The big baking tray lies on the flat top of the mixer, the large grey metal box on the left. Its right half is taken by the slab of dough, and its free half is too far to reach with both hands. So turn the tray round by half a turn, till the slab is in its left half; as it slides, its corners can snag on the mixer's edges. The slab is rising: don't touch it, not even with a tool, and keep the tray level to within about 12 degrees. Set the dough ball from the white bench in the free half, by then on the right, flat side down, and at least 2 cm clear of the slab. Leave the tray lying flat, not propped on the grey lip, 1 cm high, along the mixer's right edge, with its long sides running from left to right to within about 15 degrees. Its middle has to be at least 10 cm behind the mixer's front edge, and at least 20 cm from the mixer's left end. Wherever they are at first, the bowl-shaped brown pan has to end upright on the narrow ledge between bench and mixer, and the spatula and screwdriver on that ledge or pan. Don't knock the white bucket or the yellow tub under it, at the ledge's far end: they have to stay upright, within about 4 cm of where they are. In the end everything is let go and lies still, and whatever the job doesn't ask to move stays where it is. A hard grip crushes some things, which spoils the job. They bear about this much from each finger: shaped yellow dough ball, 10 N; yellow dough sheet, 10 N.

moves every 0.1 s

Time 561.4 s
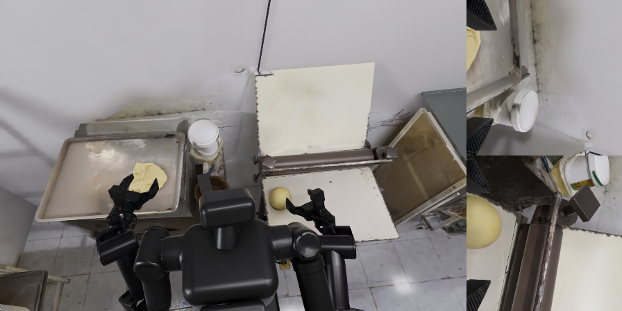C559 R566781370469556577593500537103e573742237 L402750380519527595598499481103e423772256

L499500500501500502500
L498500500501500505500
L495503500502500510500e489484474
L492503500503501515500e484477466
L490509498502501522500
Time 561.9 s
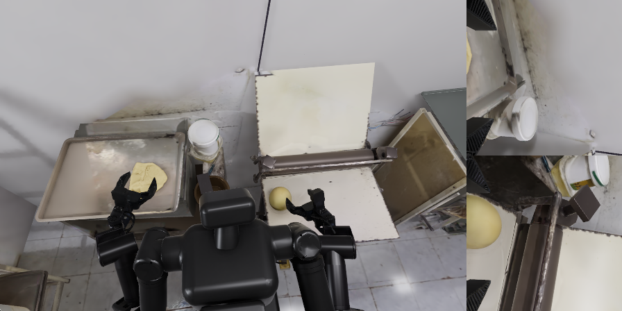C559 R566781370469556577593500537103e573742237 L399748381513523596597519482103e419766248

L487509499503500528500
L487509499503501535494e478466467
L483510498502501540494e473463470
L483513497499502542492
L481512496498502543495
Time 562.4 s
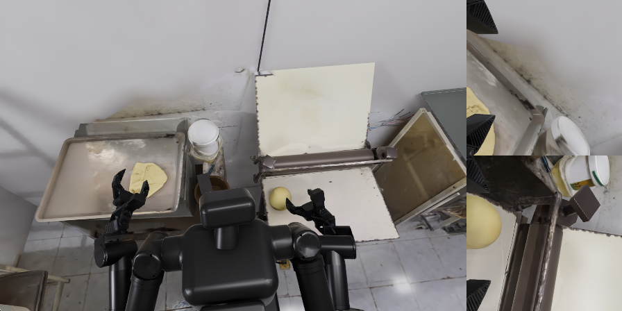C559 R566781370469556577593500537103e573742237 L389749381498520598561578486097e409752235

L480510495496503544495
L479511493494503543500
L479511491492504543495
L479512489490505543500
L479512486488508542495
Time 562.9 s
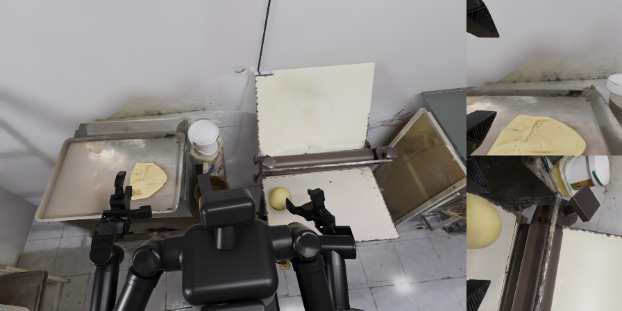C559 R566781370469556577593500537103e573742237 L379752377488524596487596474090e399738230

L479513484486509541500
L477515481485511541495
L479516480483514540500
L478518477482516538495
L480517476481518537500
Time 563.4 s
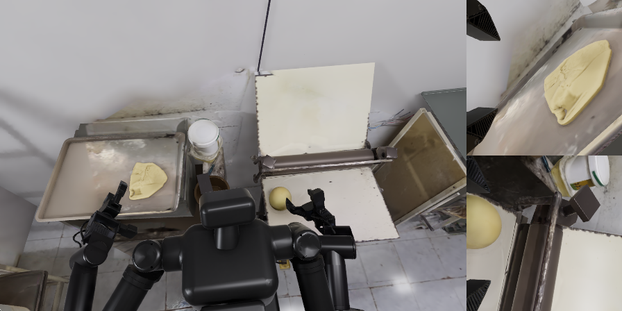C559 R566781370469556577593500537103e573742237 L369759368488540591422553466084e393720227

L479518474480520535495
L481517473480522534500
L481518472481523532500
L483518472481525530500
L484518472482526527500
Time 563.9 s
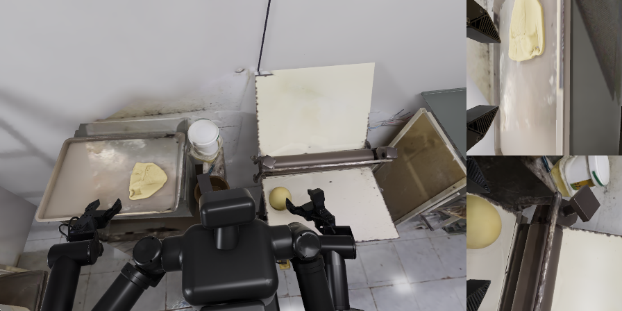C559 R566781370469556577593500537103e573742237 L360767355494562578400491500080e389703228

L485518473483526524500
L486519473483526522494
L487519472483527521494
L489518474485525518494
L490516477487522514500
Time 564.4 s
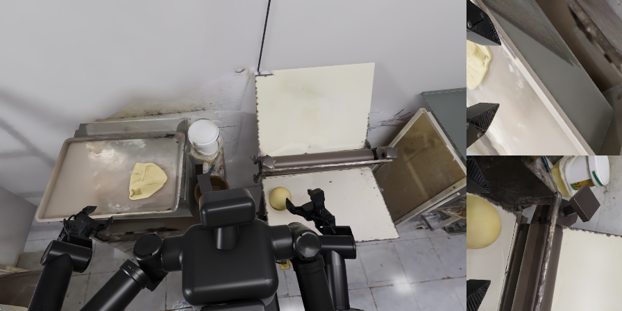C559 R566781370469556577593500537103e573742237 L353774343500579561422462549074e387691231

L493513482491516510500
L494510486493512507500
L497507491495507503500
L497504495497503502500
L499502498499502502500
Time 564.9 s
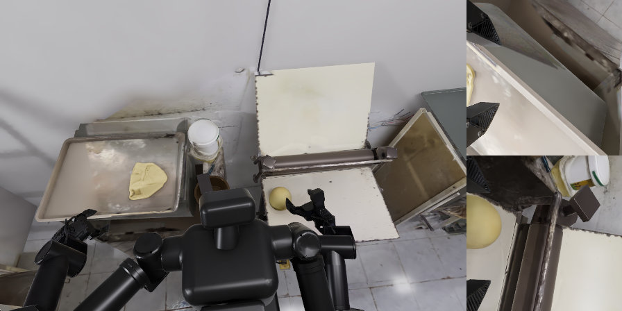C559 R566781370469556577593500537103e573742237 L351777339501584554435460564073e386688233

L499502498499503501500
L499502498
L499502498
L501502498
L501502499
L500501499
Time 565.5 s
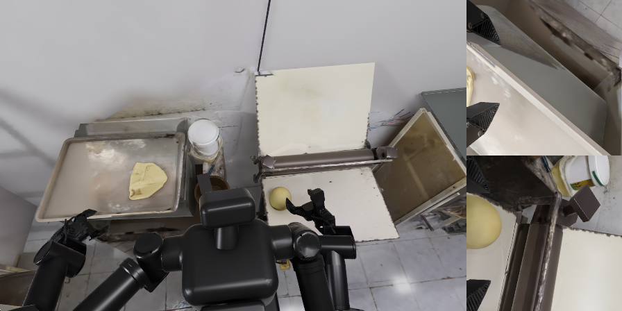C559 R566781370469556577593500537103e573742237 L351778338502585553436460566073e385687234

hold
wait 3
L500508504500500500495
L501515509500500500495
L502523513500500500490
L502527516500500500493
